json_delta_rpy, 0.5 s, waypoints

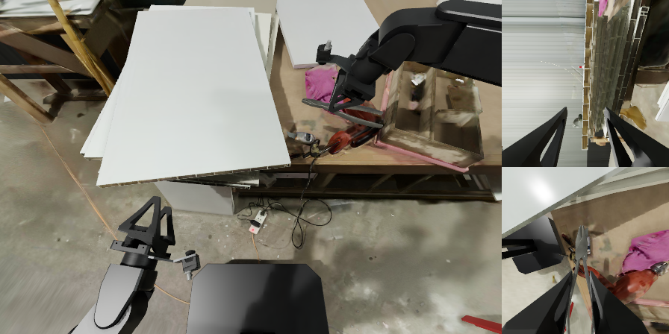R 597 -175 175, 8 29 -95, 95 -32 -1, 27. L 351 207 133, 99 -15 0, 0 0 -100, 56. Base. Camera 219 25 524, 50 0 -87, 0 -100 0

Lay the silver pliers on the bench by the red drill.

{"right": {"position": {"x": -38.8, "y": -122.0, "z": -63.6}, "rotation": {"roll": 0.0, "pitch": 0.1, "yaw": 12.4}, "grip": 0.00}, "left": {"position": {"x": 0.1, "y": 0.1, "z": 0.0}, "rotation": {"roll": 0.0, "pitch": -0.1, "yaw": 0.0}}, "base": {"forward": 0.0, "left": 0.0, "turn_left": -0.1}}
